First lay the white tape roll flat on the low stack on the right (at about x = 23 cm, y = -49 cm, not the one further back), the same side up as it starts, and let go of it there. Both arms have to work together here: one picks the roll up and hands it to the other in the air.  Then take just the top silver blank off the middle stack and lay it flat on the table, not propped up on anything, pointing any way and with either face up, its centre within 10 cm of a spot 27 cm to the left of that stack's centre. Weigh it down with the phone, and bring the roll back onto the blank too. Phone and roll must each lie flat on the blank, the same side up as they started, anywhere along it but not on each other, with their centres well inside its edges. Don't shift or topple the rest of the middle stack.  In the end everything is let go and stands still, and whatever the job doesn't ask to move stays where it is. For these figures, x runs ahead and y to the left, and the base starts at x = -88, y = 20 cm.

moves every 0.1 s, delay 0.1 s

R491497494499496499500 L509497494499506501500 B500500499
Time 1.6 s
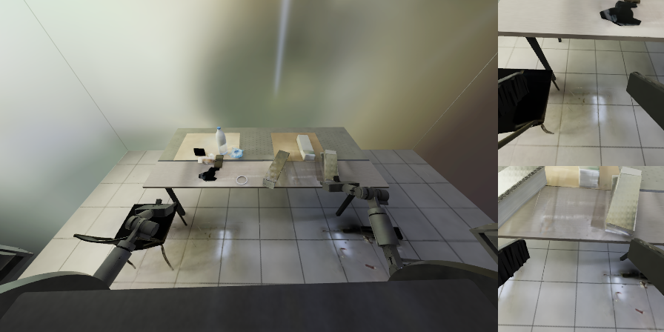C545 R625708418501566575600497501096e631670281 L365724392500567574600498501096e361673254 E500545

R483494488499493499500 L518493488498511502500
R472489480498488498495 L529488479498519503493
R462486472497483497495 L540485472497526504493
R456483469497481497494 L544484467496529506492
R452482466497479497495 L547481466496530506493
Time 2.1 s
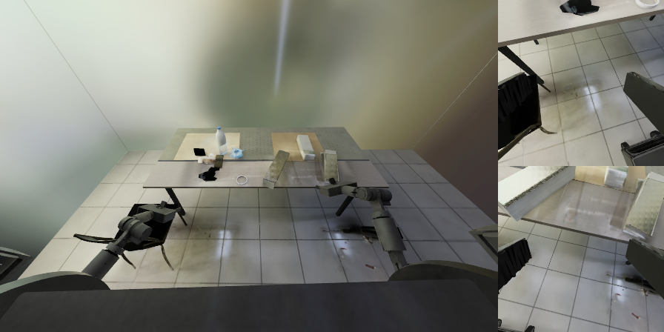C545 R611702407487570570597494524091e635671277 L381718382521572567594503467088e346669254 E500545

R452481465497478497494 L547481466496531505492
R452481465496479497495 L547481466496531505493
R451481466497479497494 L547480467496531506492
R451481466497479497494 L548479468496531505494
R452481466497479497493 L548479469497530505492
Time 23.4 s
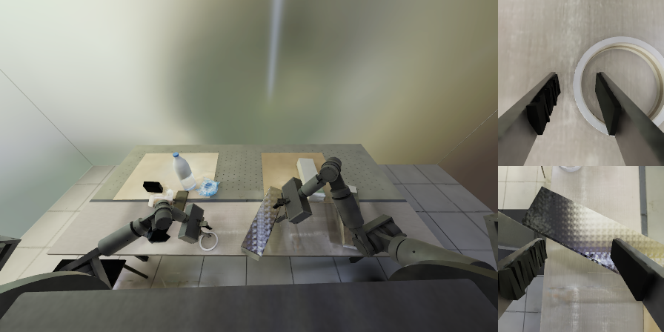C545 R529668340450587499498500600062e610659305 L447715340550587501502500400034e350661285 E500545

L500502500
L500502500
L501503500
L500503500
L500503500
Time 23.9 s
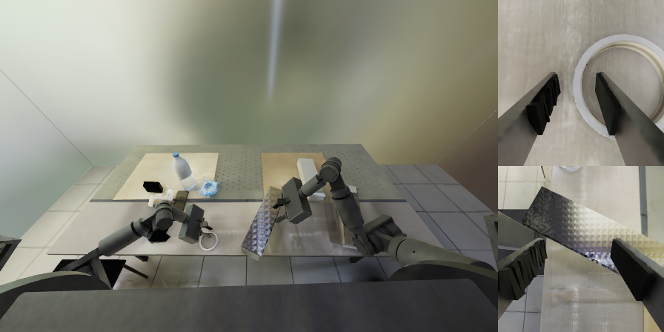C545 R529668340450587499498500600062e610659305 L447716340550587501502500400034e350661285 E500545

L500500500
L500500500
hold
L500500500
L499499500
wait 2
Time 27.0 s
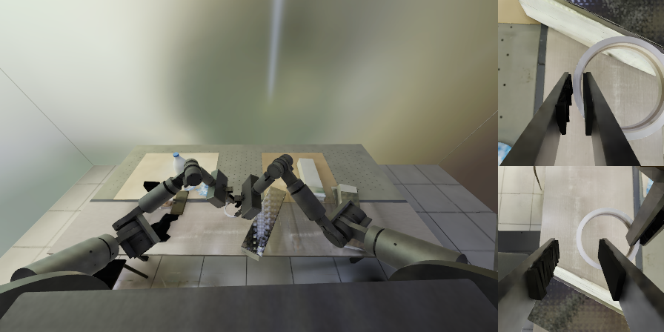C545 R484668345450587500498500600038e579646309 L480681366550587501502500400010e385645318 E500545

hold
R493509500
R486517500
R487521498
R489523498499499500500
R494520499
R499517499
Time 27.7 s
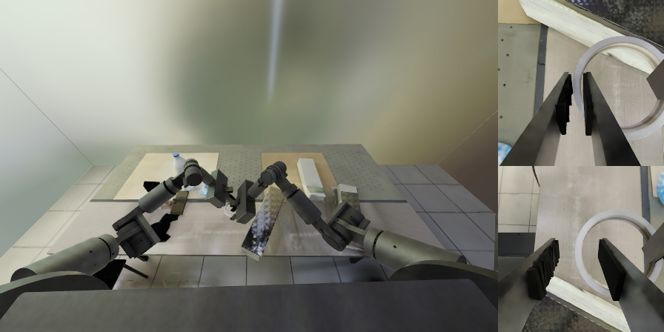C545 R479678345450587499498500600037e577647307 L480681366550587501502500400010e385645318 E500545

R500510499500500500463
R500502500500500500463
R500500501500500500489
R500500500500500500491
R500500500500500500491
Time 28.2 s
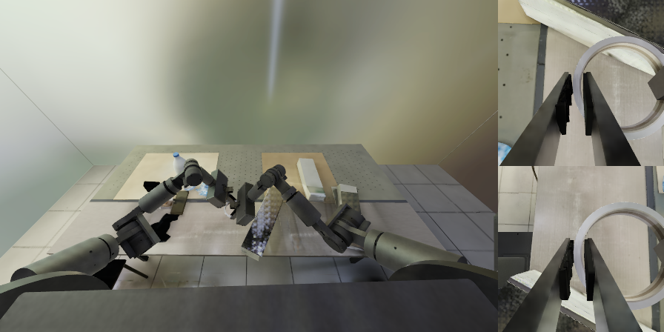C545 R478681345450587499498500600010e578648306 L480681366550587501502500400010e385645318 E500545

R500500500500500500491
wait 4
L500500500500500500521
L500500500500500500521
L500500500500500500507
hold
hold
hold
L493491500
L486482500
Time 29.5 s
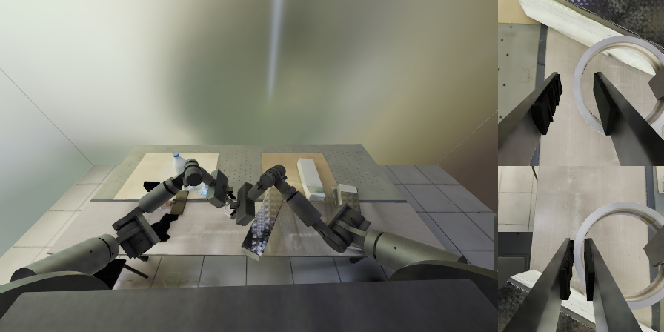C545 R478681345450587499498500600010e579649306 L479679366550587501502500400030e384645319 E500545

R512501500 L486480501
R523501501 L487481501
R539502504 L490483501
R553502505 L493485501500499499500
R561503506 L500491500495492497508
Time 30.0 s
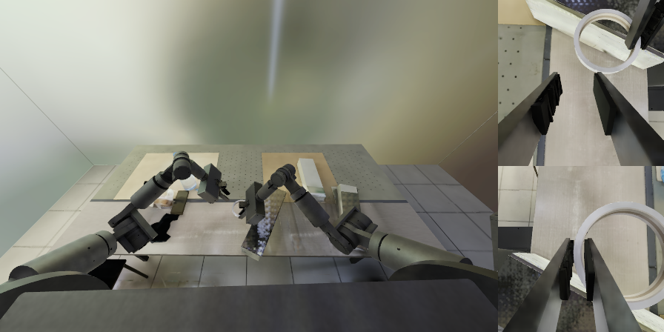C545 R491681346450587499498500600010e587652305 L473670366550587501502500400030e381643321 E500545

R565504506 L506498500491486496508
R567504507 L514505499491486497509
R567503507 L519510498490486497507
R568503507 L521512498490486496509
R567503506 L522513498490486496508
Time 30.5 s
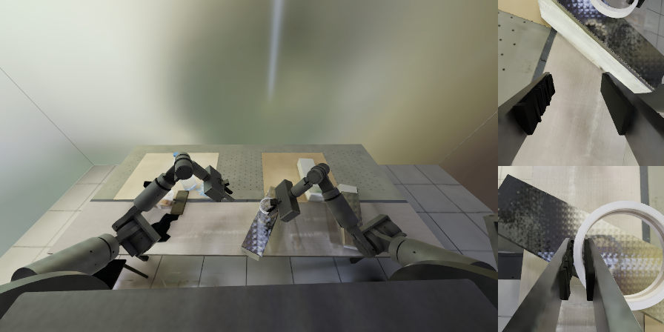C545 R527682349450586499498500600010e613660304 L479671366556583501527483405048e385646317 E500545

R568504507 L522513497490485497509
R567503506 L522513498490485497508
R567502506 L522513498490485496510
R568503507 L522514497490485496508
R567503506 L522514497490486496509
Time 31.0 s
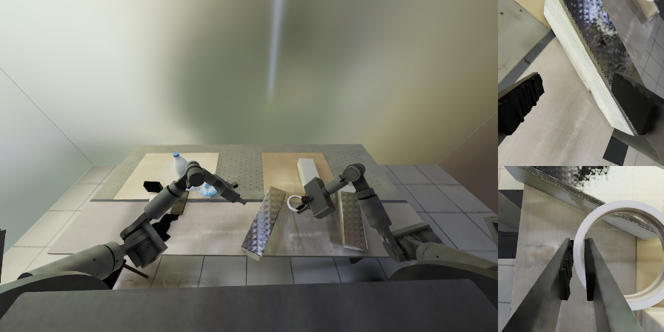C545 R563682353450586499498500600011e640661300 L491677366562579503551463422067e394650311 E500545

R567502505 L522513498490486496507
R568502506 L522513498490485497509
R568502506 L522514497489485497508e521506482
R562502505 L522514497489486496510
R556502504 L523513497490485496508
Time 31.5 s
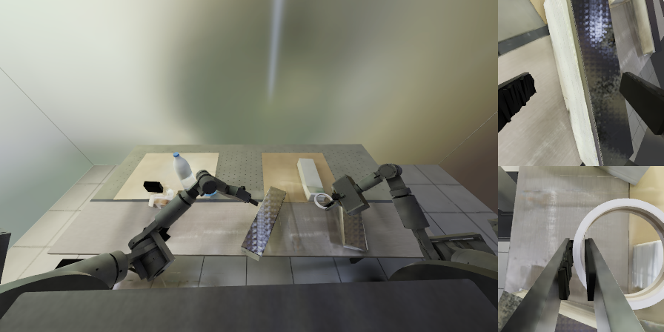C545 R599683356450586499498500600011e665655293 L503685366566575507566446448085e403653303 E500545

R547502503 L517510498493488497505
R540502503 L512507497495493498500
R546507503 L506504498497497499500
R553512504 L501502499
R545517503 Le493500505
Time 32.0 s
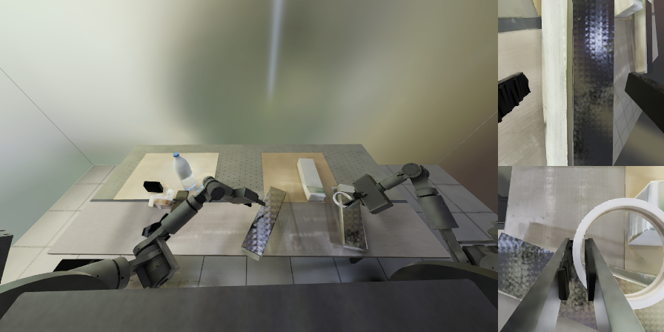C545 R626685359450587499498500600011e679649287 L510688365568573510571438465093e409654298 E500545

R535520501 Le493499506
R526523500
R520525500
R514521499
R509517499
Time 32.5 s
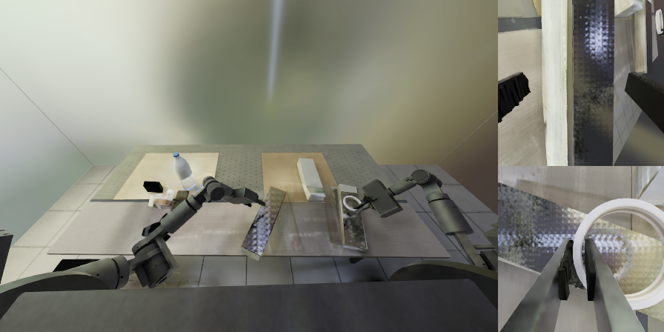C545 R642698360450587499498500600011e685646283 L510688365568573509570438465093e407654299 E500545

R504509500
R500502500
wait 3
R500501499
R500502499
R500503499
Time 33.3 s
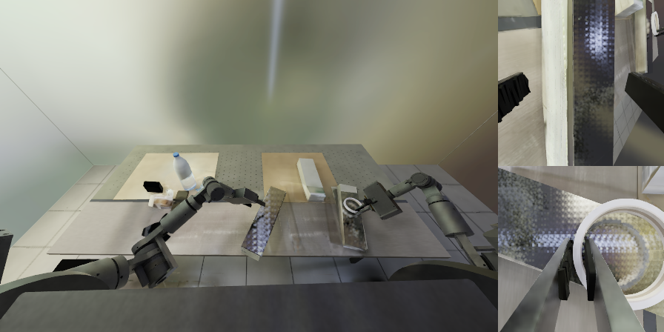C545 R643700360450587499498500600011e685646282 L510689365568573509571438465093e407654299 E500545

R499503499
R499502499
R500502499
R500502499
R500503500
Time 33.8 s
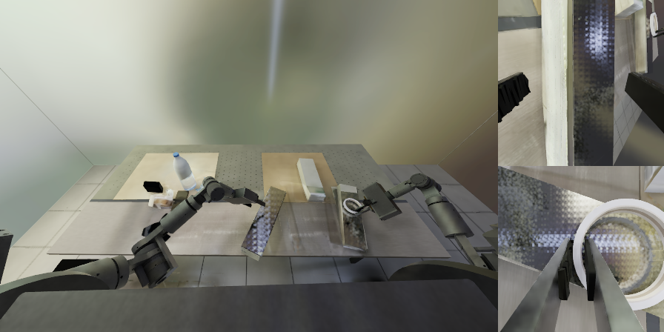C545 R643701360450587499498500600011e685646281 L510689365568573509571438465093e407654299 E500545

R500503500
R500502500
R500503500
R500503500
hold
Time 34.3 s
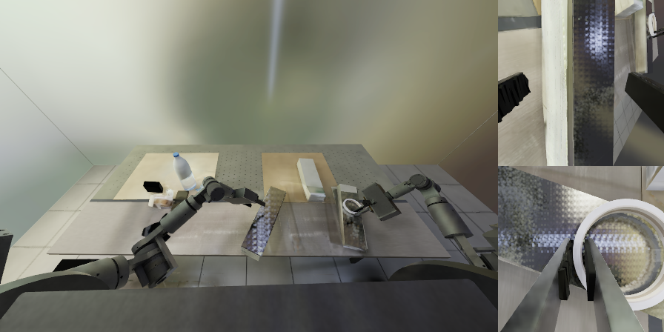C545 R643703360450587499498500600011e685647281 L510689365568573509571438465093e407654299 E500545

R500502499
R500503499
R500503500
R500500500
R500500500
